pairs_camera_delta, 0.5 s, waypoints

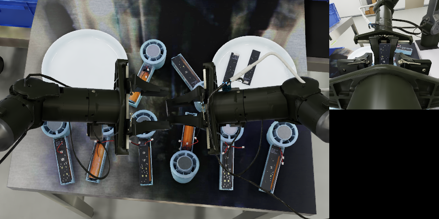R 18 4 741, -95 9 30, -4 -98 17, 19. L -7 -1 707, 95 4 32, 2 98 -19, 47. Camera 859, 1 -35 -94

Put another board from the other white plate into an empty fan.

R: grip=-4 | L: position x=+5 y=-6 z=-12 rotation rx=+0.6 ry=+2.3 rz=-1.5 grip=-16
